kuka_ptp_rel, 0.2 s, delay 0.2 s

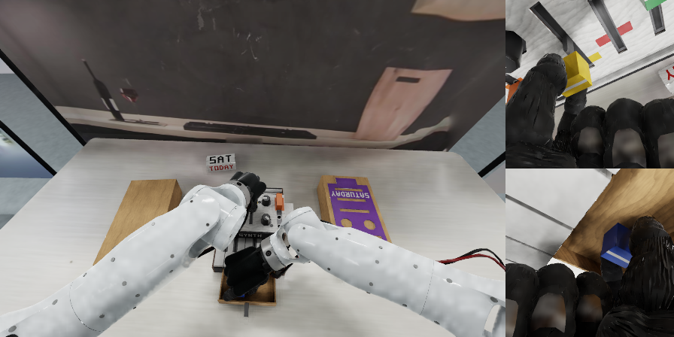R joints -50 -61 13 -81 -86 -50 -18, 289 19 17, -37 -3 -93, -5 -100 5, 25, tips -5 -123 183, -9 -166 183, -4 -125 121, 9 -128 111, 20 -126 100. L joints 61 -71 -37 -96 71 20 -44, 478 -12 120, -4 -39 -92, 100 0 -4, 15, tips 7 127 183, 0 161 181, 1 124 124, 13 124 111, 23 124 101. Camera 162 -14 613, 67 1 -74, 1 -100 -1

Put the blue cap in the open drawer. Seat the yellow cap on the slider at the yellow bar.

R: GRIP(29.2)
L: PTP_REL {A1 0.10, A2 -0.04, A3 0.01, A4 0.35, A5 -0.06, A6 -0.05, A7 0.30}
L: GRIP(0.0)
